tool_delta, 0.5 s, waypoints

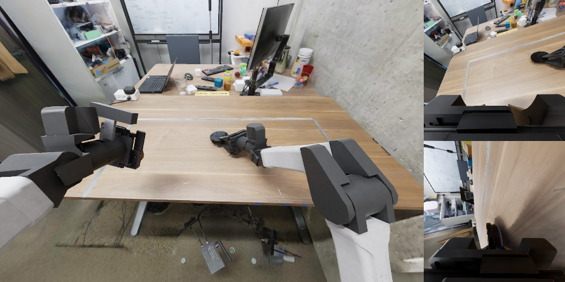R 41 498 466, -47 44 77, 21 90 -39, 30. L -248 354 279, 1 59 81, 96 21 -17, 55. Camera 532, -1 73 69, 100 1 0

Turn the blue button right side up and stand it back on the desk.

R511434426492510437470 L500500500500500500501
